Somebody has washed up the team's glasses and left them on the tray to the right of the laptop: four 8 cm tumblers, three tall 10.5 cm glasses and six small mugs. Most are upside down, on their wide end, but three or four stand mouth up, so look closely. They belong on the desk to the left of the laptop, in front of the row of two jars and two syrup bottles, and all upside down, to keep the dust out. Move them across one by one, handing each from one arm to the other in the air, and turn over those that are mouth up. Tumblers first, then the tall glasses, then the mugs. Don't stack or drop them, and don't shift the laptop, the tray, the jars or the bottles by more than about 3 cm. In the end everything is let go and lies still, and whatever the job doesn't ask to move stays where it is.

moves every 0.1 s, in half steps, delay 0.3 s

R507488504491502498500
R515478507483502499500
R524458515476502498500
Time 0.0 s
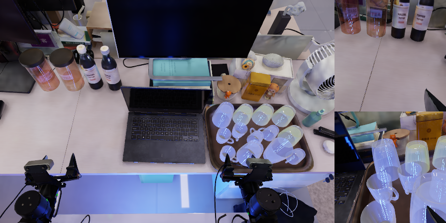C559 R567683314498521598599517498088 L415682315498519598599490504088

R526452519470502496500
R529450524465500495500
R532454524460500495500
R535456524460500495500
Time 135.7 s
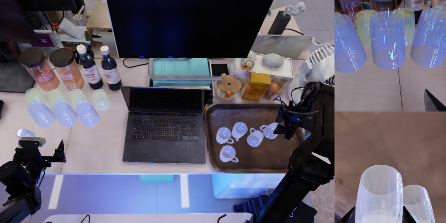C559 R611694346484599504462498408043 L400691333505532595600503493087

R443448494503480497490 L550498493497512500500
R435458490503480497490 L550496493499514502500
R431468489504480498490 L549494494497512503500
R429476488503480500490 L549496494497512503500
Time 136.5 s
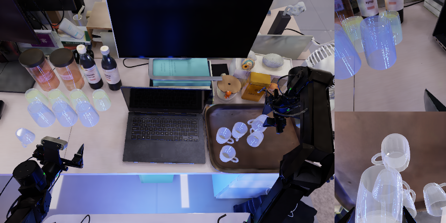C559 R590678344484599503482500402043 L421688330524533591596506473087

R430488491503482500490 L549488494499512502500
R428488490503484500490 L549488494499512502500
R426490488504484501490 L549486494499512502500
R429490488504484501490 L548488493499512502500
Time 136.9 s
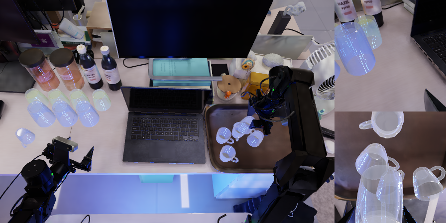C559 R576676342484599501495500400043 L431686328533534588592508462087

R428490490504484501490 L548488493499512502500
R428490490504484501490 L548486493499512502500
R426492488504484501490 L548484493499512502500
R428492487504484501490 L548484493499512502500
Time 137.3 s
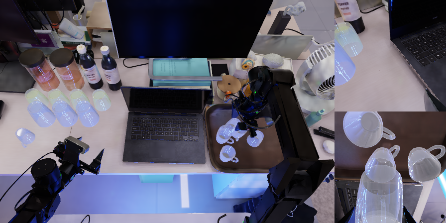C559 R562675339484599499507500400043 L441685326541535584588509453087

R428492487504484501490 L549486491499512502500
R428492487504486501490 L549486491499512502500
R428494487504486501490 L549486491497510503500
R429494488506486502490 L549486491497510503500
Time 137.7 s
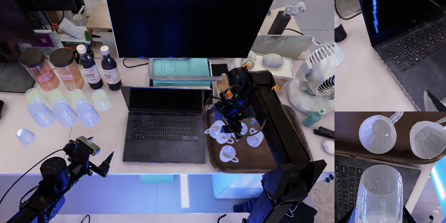C559 R548675337484599498519501402043 L451682324550536579582511444087

R429494488506484502490 L546486491499510502500
R429494488506484502490 L543486492499510502500
R428494487504484501490 L540486492499508502500
R425496490504484501490 L536488494499508502500
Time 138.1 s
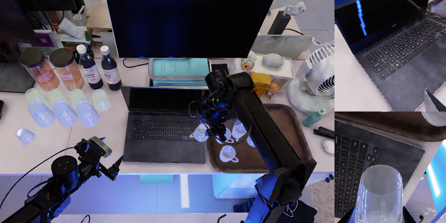C559 R534674334483599498530503405043 L461680321556538574576512436087

R426498488504484501490 L529490496500506500500
R429496488506486502490 L527490496500506500500
R429496488506486502490 L525490498
R428496490506486502490 L523490498500504500500
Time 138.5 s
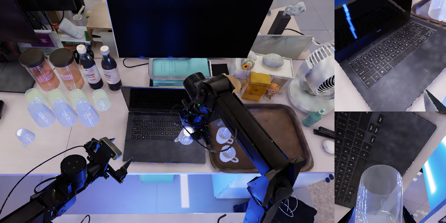C559 R520674330483598497542504409043 L469678319561539569570513430087

R432498491506486502490 L518490500
R440498491506488502490 L518490500500502500500
R450496495506490502490 L516492500
R457496495506492502490 L513494500500502500500
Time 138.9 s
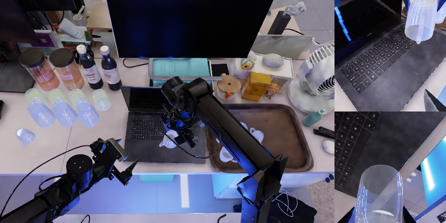C559 R506674327482598497551506414043 L473677317564539566567513427087

R464496496504494501490 L512494502
R468496497504494501490 L510494501500502500500
R476496498504494501490 L510492501
R481496497 L513492500
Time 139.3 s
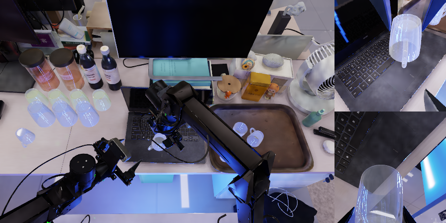C559 R497675325482598497557508419043 L476676317565540564565513425087

R483496499503496503490 L513494500500502500500
R484496497 L510494501
R483496499503496503490 L510494501
R480496499 L512494502500500500500
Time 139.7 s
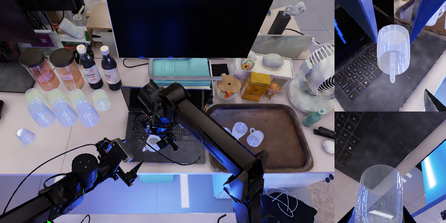C559 R493675324481598498560510421043 L478676316567540563564513424087

R480496499 L507494504
R481494497503496503490 L503496503
R487494500 L502496504
R493494502 L502496504
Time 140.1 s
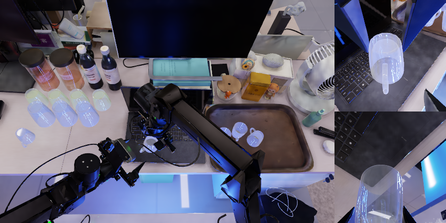C559 R490675323481598498562510422043 L479675316567540562563514423087

R497496503 L502496504
R499496502 L500496503
R499496502
R499496502
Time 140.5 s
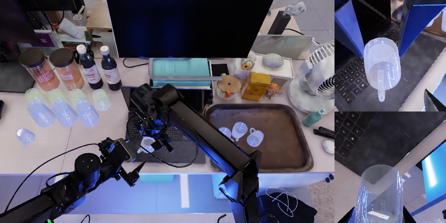C559 R489675323481598498563511423043 L480675316567540562563514423087

R499496502
R499496502
hold
hold
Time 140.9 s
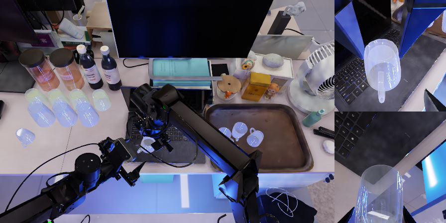C559 R489675323481598498563511423043 L480675316567540562563514423087

hold
L511510512501502496500
L523520522502502491500
L536524532505502488500
L540520536507502488500
L537510534508502491500
L534502531505502494500
L528498523
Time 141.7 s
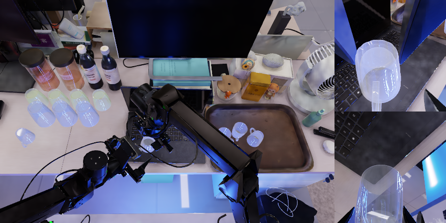C559 R489675323481598498563511423043 L484680320568538562563512423087

L520500514
L511500506501500498460
L504496501501500498460
L500496500501500498460
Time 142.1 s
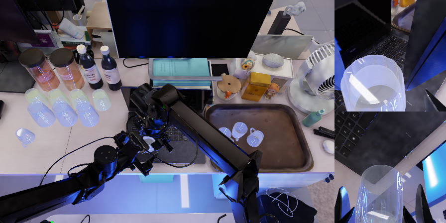C559 R489675323480598498563511423043 L490682326569535563563512424087

L500498500501500498460
L501496498501502498460
L500496500501502498460
L501498498501502498460
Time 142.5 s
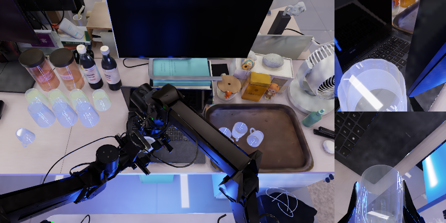C559 R489675323480598498563511423043 L491683326569535563564512424051

R500500500500500500523 L503498497
R500500500500500500523 L503496500
R500498500500502500520 L503498500
hold
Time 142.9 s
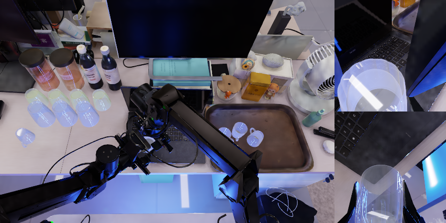C559 R489675323481598498563511423044 L491682326569535563564512424051

R504488498 L489494494
R507476498 L479490485
R517468498498498496500 L463488479500496500490
R525470498497496495500 L451490478497494500490
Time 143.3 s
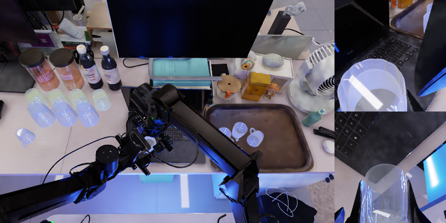C559 R488673324480598499563512423065 L491682325570535562562511423051

R541480498495490493500 L436500486497490500490
R554490501495484493500 L429506495497486500490
R563498503495478493500 L425512505496482499490
R566500502497474495500 L427512512496480499490
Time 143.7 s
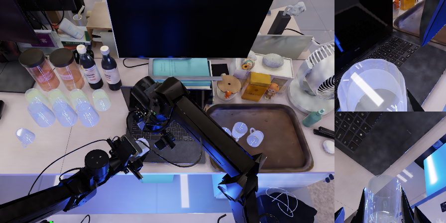C559 R490666324479598500564513424065 L484679322569533564565511425051

R567510501495472496500 L429514516496480499490
R565514500495472496500 L429516516497480497490
R564516501497472497500 L429516519497480497490
R564516501497472497500 L430514522497478497490
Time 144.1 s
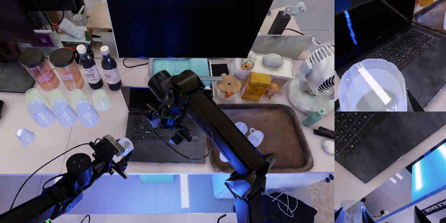C559 R502665325483598496572510432065 L469680323561533572573510433051

R563518503497472497500 L431510523498478496490
R561518504497472497500 L431512521498480496490
R561520504500472497500 L431512521498480496490
R563520503500472497500 L432510522500478497490
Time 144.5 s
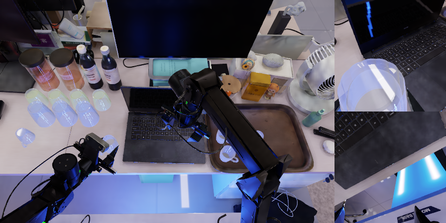C559 R515667326485599492582507443065 L455683327551533580583508444051

R564520504500472497500 L432510522500478497490
R564520504498472496500 L430512522498478496490
R564522504498472496500 L430510522498478496490
R564522504498472496500 L431510521497480497490
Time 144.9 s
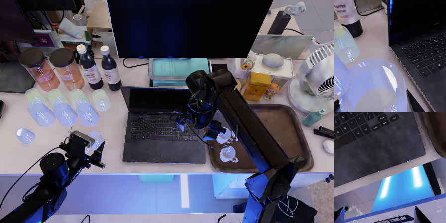C559 R527670327488599489590506457065 L442685332539533586590506457051

R563522506500472497500 L429510519497480497490
R563522506498472499500 L429510519500480497490
R562520507498472499500 L430506522501478498490
R563522508498474496500 L430506522501478498490
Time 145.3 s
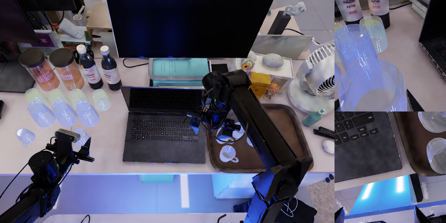C559 R539674328491599487596505471065 L428688335526535590596504471051

R563522508498474496500 L430506522500478497490
R562524510497472497500 L428506521500480497490
R564524511496472499500 L429508519501480496490
R562526513496472499500 L429510519501480496490
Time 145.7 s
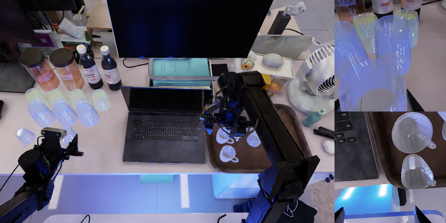C559 R551677330494599486599504486065 L414691339513536593599503485051

R562526513495474496500 L431512521500480497490
R561526514497474497500 L429512519501480498490
R561526514497474497500 L431520518501480498490
R562524516497474497500 L431526518500480497490
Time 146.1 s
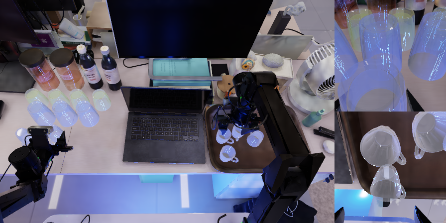C559 R563680332498599485600503501065 L400693343501537593600501499051

R555522515496474499500 L443534515501482498490
R552522512496476499500 L453542510501484498490
R544520510496480499500 L473540504503492500490
R539518509497482500500 L486532504
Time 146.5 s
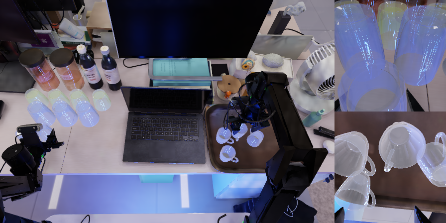C559 R575684336501599485599501516065 L388699346490537592599499511051

R533516507497484500500 L495522503
R529514506497486500500 L497516500
R523512504497488500500 L498508499500498500518
R519512503497490500500 L498504499500498500518
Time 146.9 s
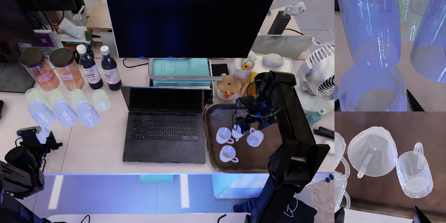C559 R583687338503599485596501527065 L384707347486537592599499516051

R516510503497492500500 L498502499500498500514
R514510502497494500500 L500506497
R514510502496494499500 L503500484
R514510502496494499500 L503492471
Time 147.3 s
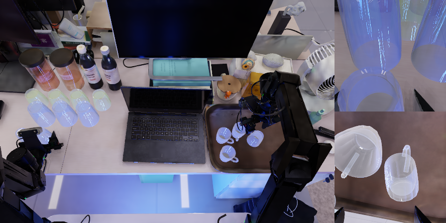C559 R588688339505599485594501533065 L384707347486535592599500516066

R511510499497494500500 L503484466
R510510498 L505484465
R507510498 L507488470
R504508498 L505496478
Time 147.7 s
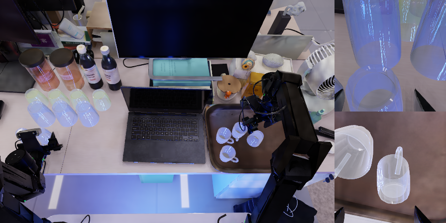C559 R590689340506599485593500536065 L384705345485535592599500517067

R504508498496496502500 L505500481
R505508497 L505500481
R505508497 L504500483
R504508498 L503500484
